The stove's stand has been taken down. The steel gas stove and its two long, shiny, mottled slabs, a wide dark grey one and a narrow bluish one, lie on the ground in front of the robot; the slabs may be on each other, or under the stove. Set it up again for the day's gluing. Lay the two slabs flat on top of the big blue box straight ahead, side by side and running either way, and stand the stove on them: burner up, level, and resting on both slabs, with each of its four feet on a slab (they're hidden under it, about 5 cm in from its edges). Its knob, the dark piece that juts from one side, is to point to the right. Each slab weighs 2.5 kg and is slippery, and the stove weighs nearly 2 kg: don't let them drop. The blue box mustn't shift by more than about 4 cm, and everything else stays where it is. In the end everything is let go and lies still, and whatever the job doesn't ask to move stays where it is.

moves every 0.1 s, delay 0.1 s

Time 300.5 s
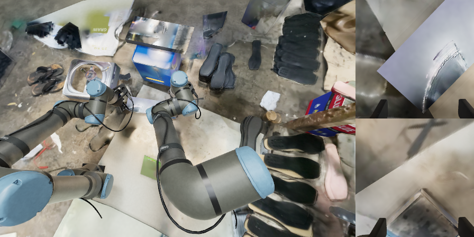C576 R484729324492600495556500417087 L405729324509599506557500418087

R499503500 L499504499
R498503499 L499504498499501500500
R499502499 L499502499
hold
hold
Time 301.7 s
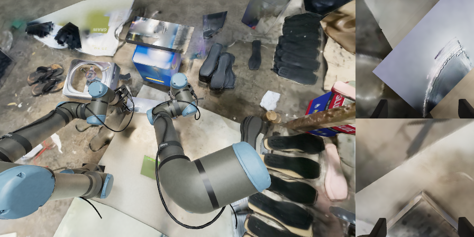C576 R484734324492600495556500417087 L405734324509599506557500418087

R500514500 L500514499
R500514500499499500500 L500514499
R500514500 L501515499
R500516500 L501517499500499501500
R500512501 L501515499
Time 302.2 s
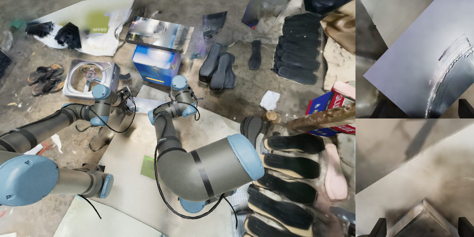C576 R484740324492599494557499418087 L405740324509599506557500418087

R500512500 L500514499
R500512501 L500513499
R500507500500500500494 L500507499500500500495
R500500500500500500494 L500500499500500500495
R501496500500500500489 L500496499500500500490
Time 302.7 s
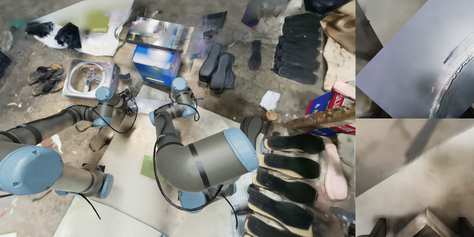C576 R484745324492599494557499418082 L405745323508600506557500418082

R500496501500500500494 L500496499500500500494
R500496501501500500490 L500497500500500500489
R500496501500500500494 L500497500500500500494
R500497501500500500489 L500497500500500500489
R499497501500500501492 L501497500501500499493
